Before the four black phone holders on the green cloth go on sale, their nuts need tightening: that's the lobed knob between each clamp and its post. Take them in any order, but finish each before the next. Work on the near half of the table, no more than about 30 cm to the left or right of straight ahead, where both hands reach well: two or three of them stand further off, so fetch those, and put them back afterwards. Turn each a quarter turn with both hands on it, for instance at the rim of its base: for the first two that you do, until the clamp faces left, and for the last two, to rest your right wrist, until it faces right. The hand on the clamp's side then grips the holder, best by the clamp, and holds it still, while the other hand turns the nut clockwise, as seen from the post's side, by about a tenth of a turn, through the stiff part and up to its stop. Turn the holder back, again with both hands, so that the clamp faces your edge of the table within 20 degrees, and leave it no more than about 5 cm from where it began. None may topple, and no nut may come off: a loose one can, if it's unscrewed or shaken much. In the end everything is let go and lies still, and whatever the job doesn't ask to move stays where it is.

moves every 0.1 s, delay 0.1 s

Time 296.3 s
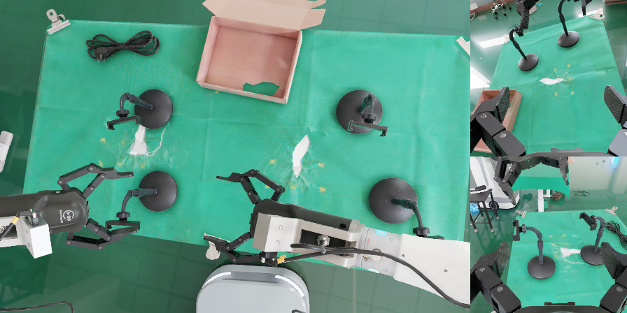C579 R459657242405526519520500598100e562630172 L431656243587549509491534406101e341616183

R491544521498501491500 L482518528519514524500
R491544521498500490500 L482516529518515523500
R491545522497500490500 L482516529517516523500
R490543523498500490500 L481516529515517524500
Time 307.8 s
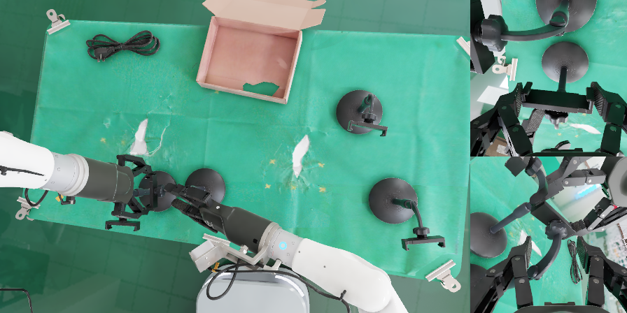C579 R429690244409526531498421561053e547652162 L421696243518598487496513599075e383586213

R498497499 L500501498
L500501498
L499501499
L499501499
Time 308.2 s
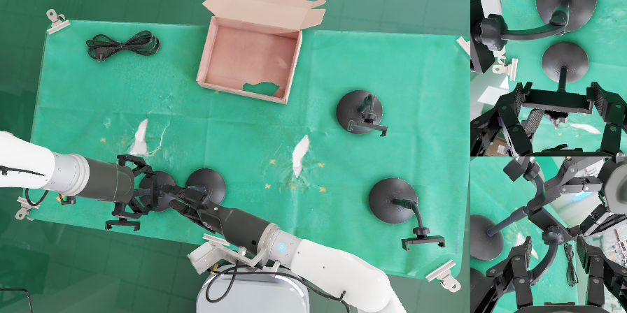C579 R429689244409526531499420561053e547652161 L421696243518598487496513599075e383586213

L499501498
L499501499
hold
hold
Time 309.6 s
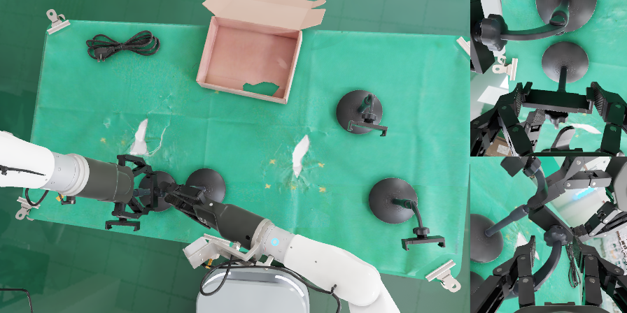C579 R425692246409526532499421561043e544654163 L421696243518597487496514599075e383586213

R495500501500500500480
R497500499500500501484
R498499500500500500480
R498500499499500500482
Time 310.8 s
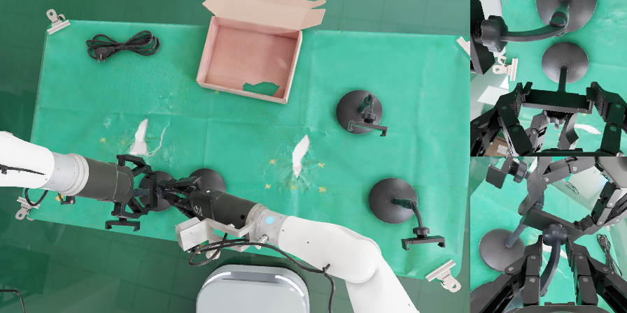C579 R424694247409537521500450587027e544645177 L421696243518598487496514599075e383585213

R496496497477498499486
R496495497477498500485
R496494497480499500490
R495494498483499500490
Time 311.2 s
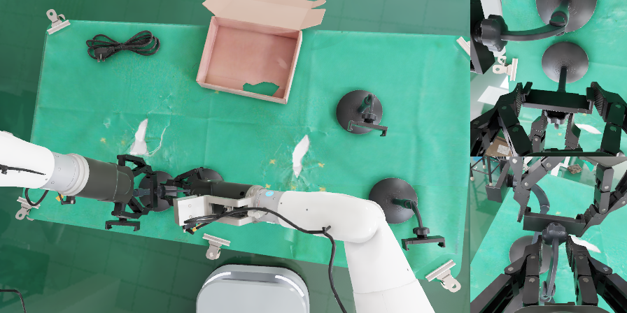C579 R424695246410543505499485599027e537636192 L421696243518597487496514599075e383585213

R495494499489499500490
R495494499493499500490
R496495499496500501514
R496495500497500501514
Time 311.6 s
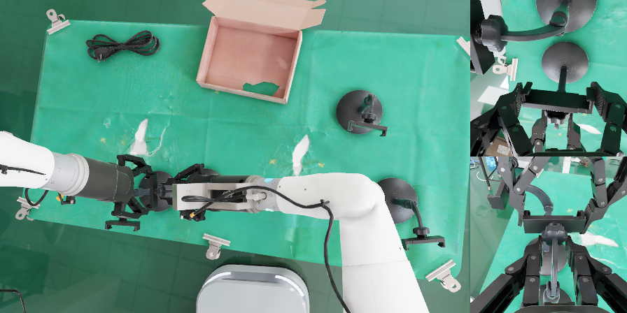C579 R424695245410544500498497600028e531632198 L421696243518598487496514599075e383585213

R497495500498500501518
R498496500500500500511
R504496500500500500512
R510496501500500500508e505493502
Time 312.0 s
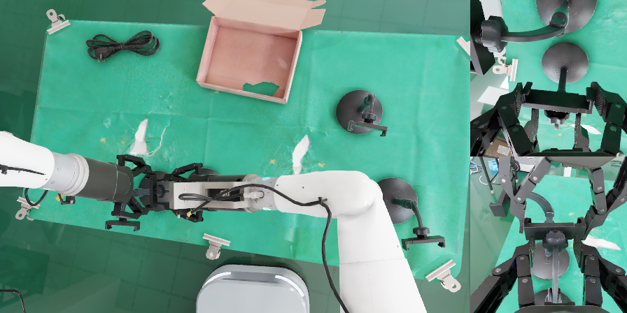C579 R423693245410543499498498600049e531632198 L420696243518598487496514599075e383585213

R516505502499504498505
R520512504499507496500
R520533503498512493500
R517548503497516491500 Le500495499
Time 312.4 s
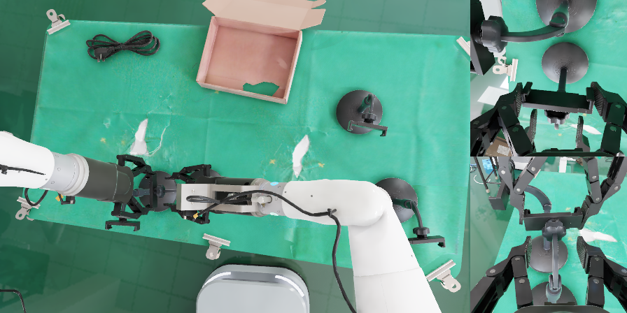C579 R428697246412546506507500600053e539634192 L420696243518598487496514599075e384585213

R515552499498516491500 Le500495499
R515549501499515491500
R512540501499512492492
R509531501499510494492
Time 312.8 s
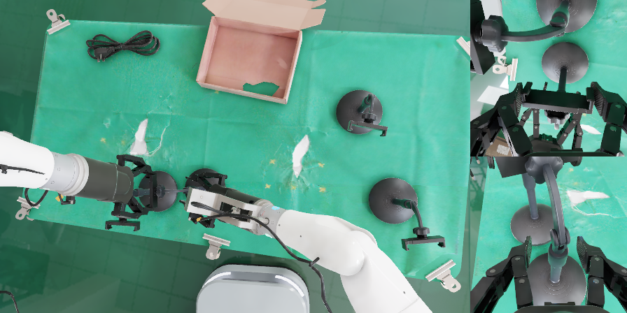C579 R433716246421557522528502596051e547639182 L420696243518597487496514599075e384584213

R506519502500506496475
R505512501501503497478
R503505501500502499473
R501502500500501500483
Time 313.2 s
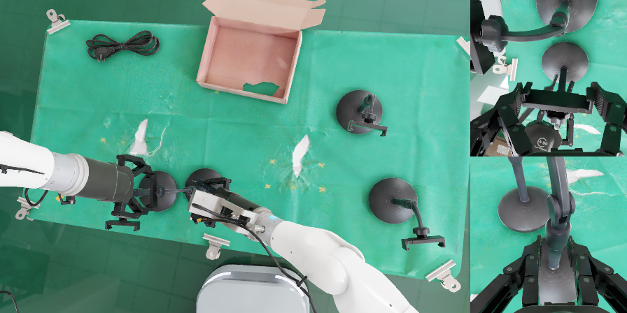C579 R434722246424560527534501594026e548639180 L420696243518597487496514599075e384584213

R501501500500501500488
R501501499500500500494
R501498501500500500494 L501498499500498500490
R501495503499500499494 L501495500500495500490
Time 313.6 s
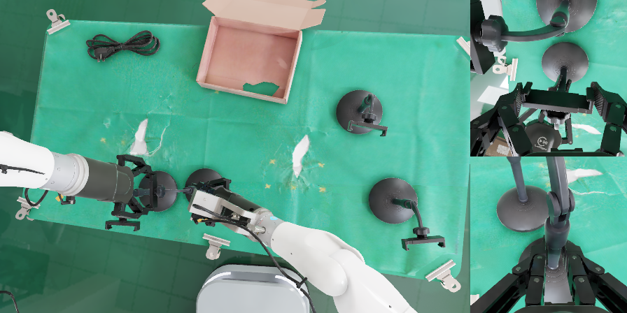C579 R434722247425559528535500594016e548640180 L421696243518598487495514599075e383584213

R501494508499499499504 L502494501500489500490
R502493514 L503494504501484500490
R501493521501500500500 L504494507502479500490
R500495523500499499500 L505495507501474500490
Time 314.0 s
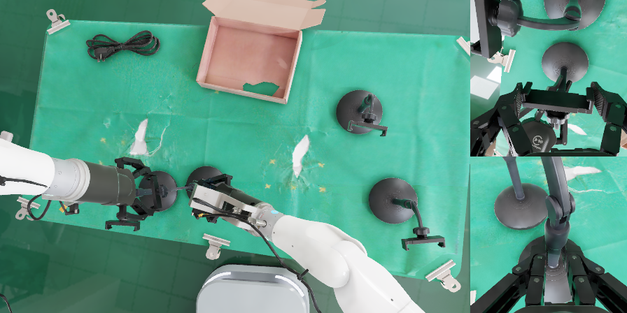C579 R436722250425561526533501594016e546638183 L423695243520598491472514595075e378580210

R500495523 L507495507501472499490
R500495523501499499500 L509495507502472499490
R500495522 L512495508502472499490
R500495522500499499500 L514495509502472500490
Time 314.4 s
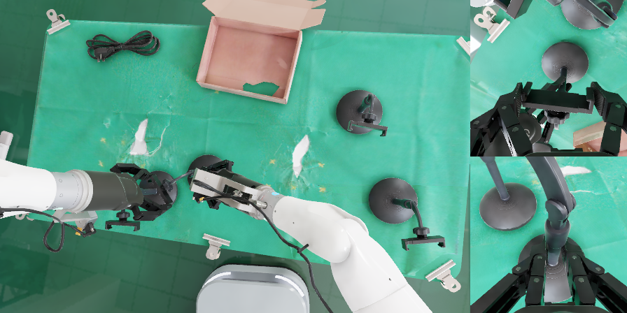C579 R437722257426563524532501595016e542637188 L427696244522598499439514578075e373575208

R500495520 L515495509501472500490e501489497
R499495520500499499500 L516495510502473500490e505490498
R500496518 L518496510502474500490
R499496517500499499500 L519496510502474500490
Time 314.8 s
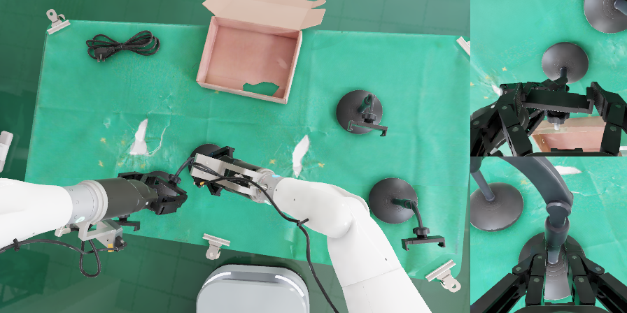C579 R438721264427565522530501596016e534634195 L433695247520598509409515540075e376569206

R499496516 L520496511502475501490
R498496515500499499500 L519495512502476501490
R499496512 L517495510501481501490e523496504
R498496510 L514496509501486501490e516502504
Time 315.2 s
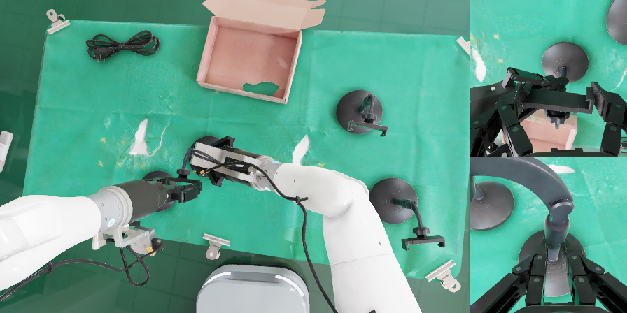C579 R438721269428566520528501596016e528631199 L440695251514598516401513504075e386564207

R499497507 L511497506501491500490
R499497505500500499500 L508497504501495500490
R498497505 L505496504501497499490
R498497505 L504496503e498502501
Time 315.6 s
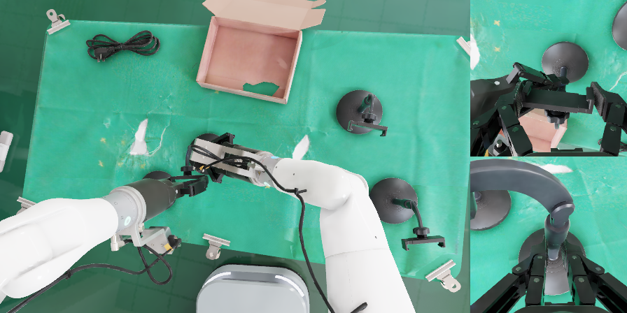C579 R438721270428567520528501596016e525630201 L442695252512598518401513494075e390565208

R498497503 L503497502e497503501
R499497502 L504497502
R499497502 L504496502
R499497503 L504497501
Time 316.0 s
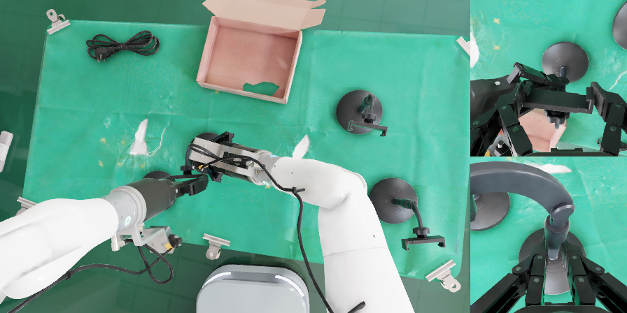C579 R438721270429567520527501596016e525630201 L442695252511598518401513493075e389565208

R499498503 L503497501
R499498502 L503498501
L503498500
L503499500
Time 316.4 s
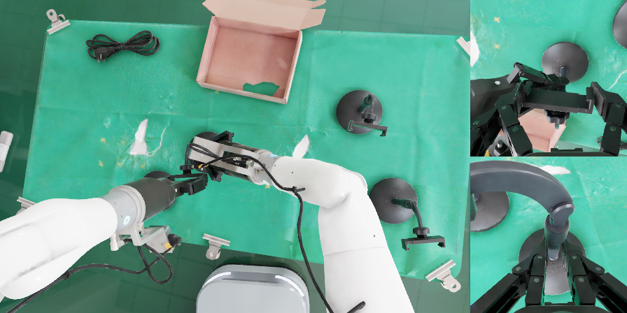C579 R438721271428567520528501596016e525630202 L441695253512598518401513493075e389565208

L503499500
L503499500
L503499500
L503499500
L503500500
L503500500
L503499500
L503499500
R500500500500500500526 L503500500
R501500500500500500526 L503500500
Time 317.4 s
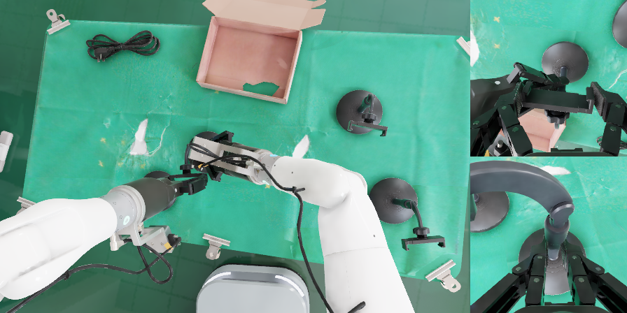C579 R438720271428567520528500596019e525629201 L442694253512598518401514493075e389565208

R508495497500500500527 L497501501
R514489495500500500513 L492502500
R528488493500500499507 L492499502e492509503
R537488491 L492496504e489511502
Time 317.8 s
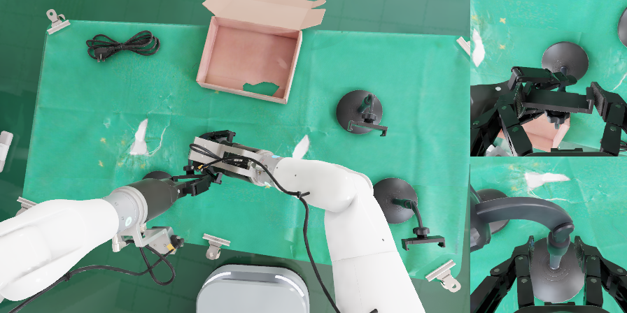C579 R440716270427565520528501596048e530629200 L443694252513597518401514494075e388565208

R532492492 L488489509
R523496495 L483484512
R512499496 L475485520500497500490
R506501498 L468489526500496500490
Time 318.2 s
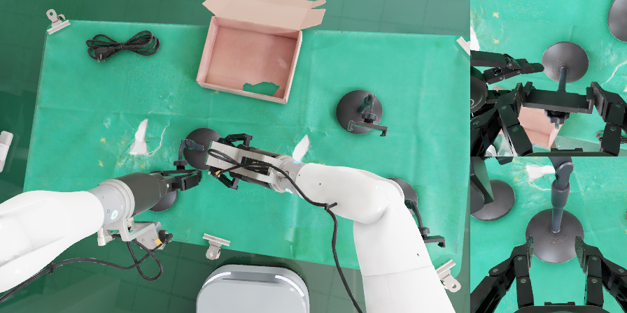C579 R449712268428566521528500596049e539627197 L437689257512598518401513494075e383568208

R503502499 L460495531500495500490e478518501
R502502498 L457500531500495499490e479523502
R502502498 L454503531499495499490
R502502498 L453503530499495500490
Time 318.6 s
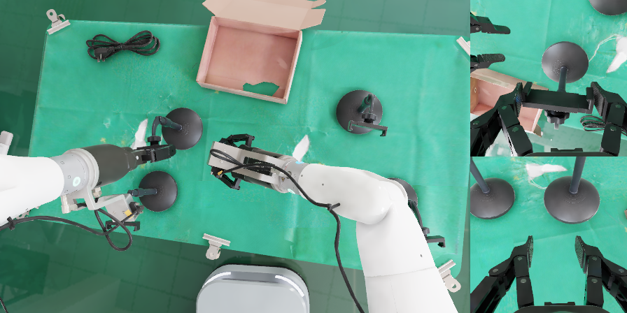C579 R449712267428566521528500596049e539626197 L420687271511597519401513490075e378574209

R503502499 L459501528499495500490
R502502499 L463502525499496499490
R501502499 L473509519499497499490
L483516513499497499490
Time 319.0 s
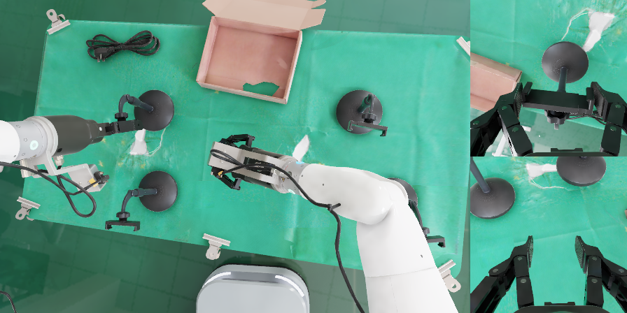C579 R450712267428566521528500596049e539626197 L405688282510597520402513486075e378580210

L495520504
L501521500
L503516499
L501510500
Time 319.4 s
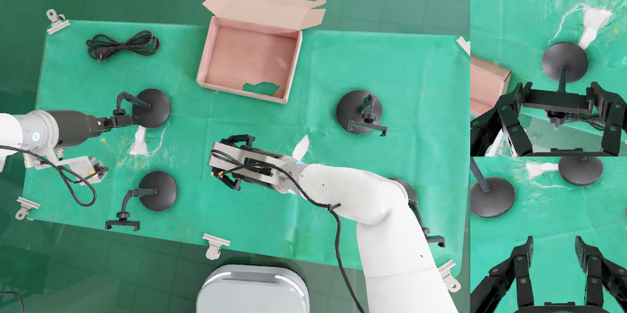C579 R450712267428566520528501596049e539627197 L402696284511598519402514484075e381586212

L500504500500500500526
L499502500500500500526
L498502499500500500520
L498502499500500501506
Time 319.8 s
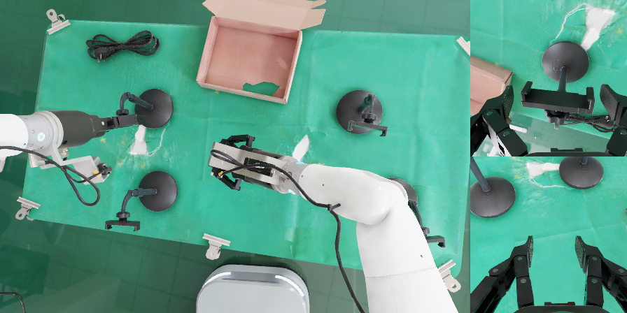C579 R450712267428566520528501596049e539627197 L403696285511597520402514484099e380587212

L498501499
L498501499
hold
hold
hold
